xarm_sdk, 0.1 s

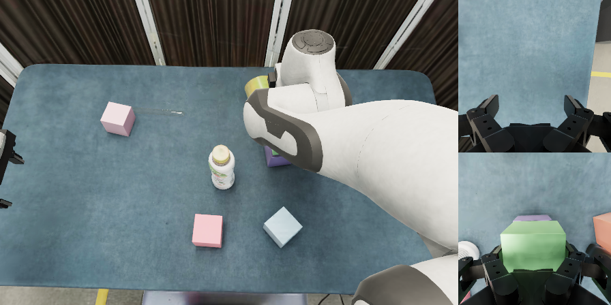R 572 -163 134, -2 -2 -100, 15 -99 2, 68. L 387 430 246, -1 0 -100, -100 -1 1, 85. Camera 206 -26 869, 38 1 -92, 2 -100 0
right.set_servo_cartesian([571.8, -163.5, 133.6, 179.0, 1.4, 8.3])
right.set_gripper_position(681)
left.set_servo_cartesian([387.0, 429.7, 245.9, 179.5, 0.3, -89.6])
left.set_gripper_position(849)

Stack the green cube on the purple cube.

right.set_servo_cartesian([572.3, -160.9, 131.8, 179.9, -0.1, 8.8])
right.set_gripper_position(281)
left.set_servo_cartesian([387.0, 429.9, 245.9, 179.5, 0.3, -89.6])
